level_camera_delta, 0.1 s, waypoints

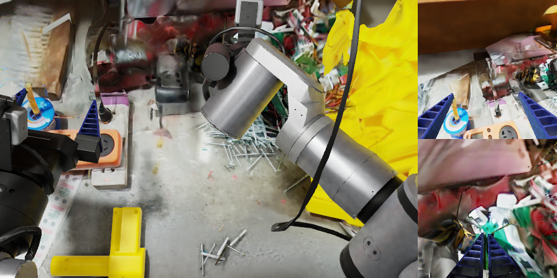R 68 780 458, 5 74 67, 100 0 -7, 9. L -219 643 304, 16 26 95, 99 2 -17, 103. Camera 835, 0 94 35, 100 0 0

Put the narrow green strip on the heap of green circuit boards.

R500500501500500500499
